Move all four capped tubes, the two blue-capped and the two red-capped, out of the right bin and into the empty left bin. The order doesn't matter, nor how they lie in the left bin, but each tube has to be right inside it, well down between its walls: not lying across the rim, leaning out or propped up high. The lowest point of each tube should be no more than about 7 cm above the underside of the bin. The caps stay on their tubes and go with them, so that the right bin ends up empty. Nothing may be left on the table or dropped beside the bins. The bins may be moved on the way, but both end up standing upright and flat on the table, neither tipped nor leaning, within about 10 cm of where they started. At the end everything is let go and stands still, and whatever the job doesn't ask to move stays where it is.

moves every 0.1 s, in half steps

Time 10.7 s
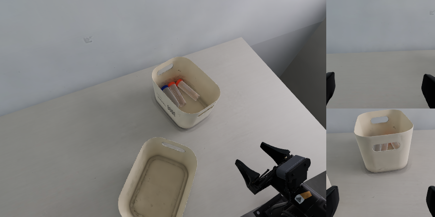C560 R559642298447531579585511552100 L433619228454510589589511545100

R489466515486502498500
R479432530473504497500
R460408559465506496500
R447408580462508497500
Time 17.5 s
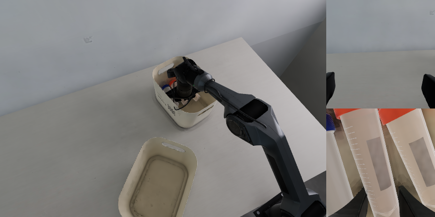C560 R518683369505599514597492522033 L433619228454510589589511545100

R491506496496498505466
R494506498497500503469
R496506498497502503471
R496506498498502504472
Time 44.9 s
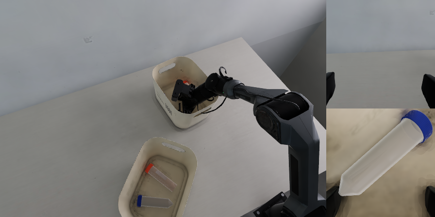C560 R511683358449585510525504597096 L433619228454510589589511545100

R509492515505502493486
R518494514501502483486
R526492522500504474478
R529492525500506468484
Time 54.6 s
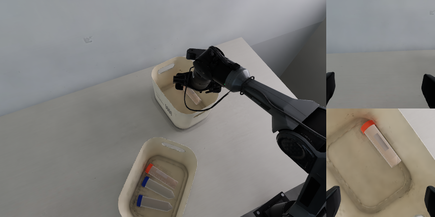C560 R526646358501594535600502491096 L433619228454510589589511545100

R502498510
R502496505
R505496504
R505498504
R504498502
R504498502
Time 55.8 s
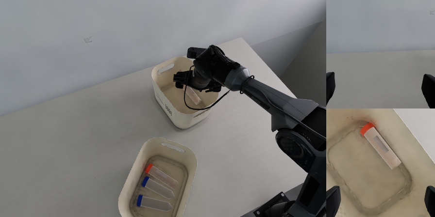C560 R526646359501594535599504488096 L433619228454510589589511545100

R471526518496528514500
R462548528492542518500
R459566531489550521500
R469580522488542514500
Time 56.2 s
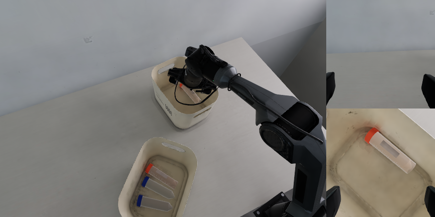C560 R520653365500594533593512466096 L433619228454510589589511545100

R484586513486532507500
R497582503487510495500
R503576497489494489500
R509568493492480484500
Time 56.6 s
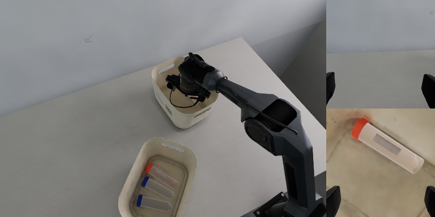C560 R520667365504596527591507459096 L433619228454510589589511545100

R514564488491472479500
R517564485492466477500
R518564482490464476500
R517558481491464479500
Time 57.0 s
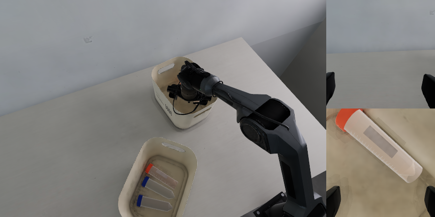C560 R524676364510597524596496474096 L433619228454510589589511545100

R516552483491466481500
R510534487495476487500
R504520491497486492500
R499510493498492495500
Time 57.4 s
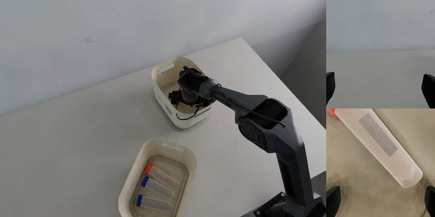C560 R525680362513597523598491484096 L433619228454510589589511545100

R499508493497494497500
R499508493
R498508495
R498508495
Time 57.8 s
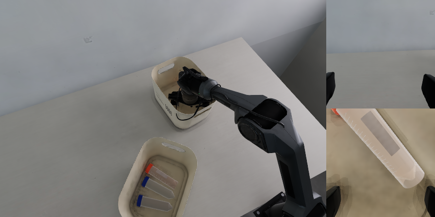C560 R525681362513597522598490486096 L433619228454510589589511545100

R500504496
hold
hold
hold
R498502506509502504500
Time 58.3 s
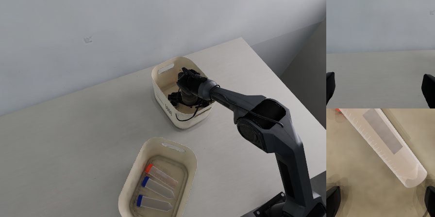C560 R525681362513597522599489487096 L433619228454510589589511545100

R495504513518502508500
R489504515523500512500
R483500519526500515500
R475496518515500515500
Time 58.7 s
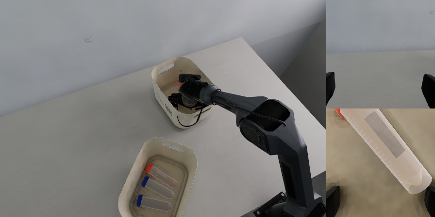C560 R524683364509594532599495486096 L433619228454510589589511545100

R469492517505502515500
R468490515496500516494
R463492515493500517494
R472496504486500512481
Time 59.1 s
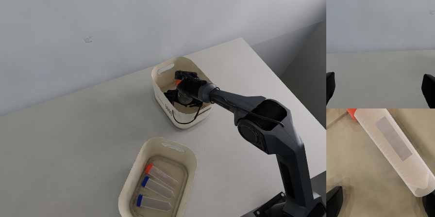C560 R518682366501595532599503488087 L433619228454510589589511545100

R488500497481502509484
R495502491477502508477
R494500489475502507484
R497500492482502506493
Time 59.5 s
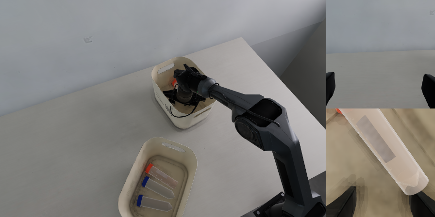C560 R517682365499598521599504488061 L433619228454510589589511545100

R498498495491502505500
R504500500496502500512
R512500503497504497512
R517500505499504493519
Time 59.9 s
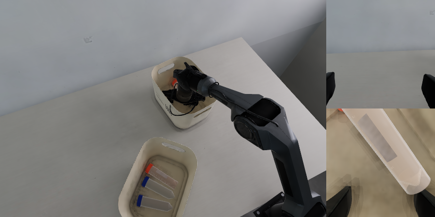C560 R516682364499598519599503488075 L433619228454510589589511545100

R523500507499504491513
R516502520508504492510
R507504531515504495500
R497506538519504497506
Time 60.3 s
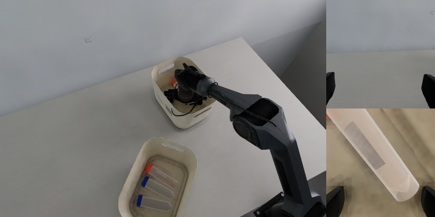C560 R519683366504598521599498488088 L433619228454510589589511545100

R487504542522502498500
R487500531517502501500
R490500518510502502500
R492500510499500502480
